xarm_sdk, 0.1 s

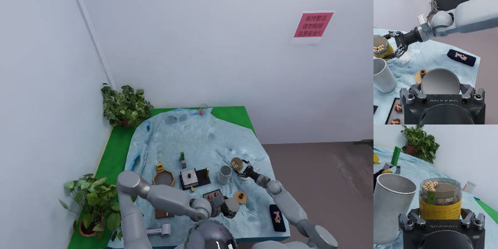R 615 -318 138, 78 57 -26, 63 -67 40, 84. L 294 -201 253, 26 -66 -71, -93 -37 0, 82. Camera -54 47 1345, 67 -1 -75, -5 -100 -2
right.set_servo_cartesian([615.0, -318.1, 138.5, 123.1, -61.3, 96.6])
right.set_gripper_position(699)
left.set_servo_cartesian([294.3, -201.0, 253.4, -179.8, -45.0, -68.3])
left.set_gripper_position(688)

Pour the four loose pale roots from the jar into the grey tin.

right.set_servo_cartesian([644.1, -299.3, 140.7, 121.3, -60.4, 100.3])
right.set_gripper_position(351)
left.set_servo_cartesian([295.9, -201.8, 254.0, -179.9, -45.3, -68.1])
left.set_gripper_position(343)
